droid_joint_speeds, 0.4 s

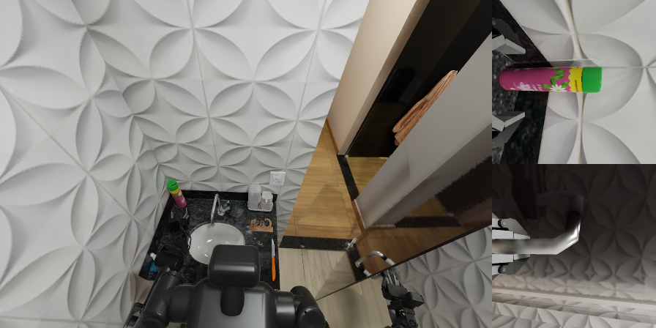R joints 57 -28 -57 -93 -56 -7 37, 202 -697 160, 98 -17 -14, -17 -99 -1, 18. L joints 25 28 4 -127 31 15 35, 454 379 136, 93 34 -13, 34 -94 1, 78. Camera -55 -49 1187, 65 4 -76, 6 -100 -1

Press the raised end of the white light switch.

[-0.03, -0.09, -0.05, 0.27, -0.04, -0.04, 0.22, 0.86, 0.00, 0.00, 0.00, 0.00, 0.00, 0.00, 0.00, 0.26]
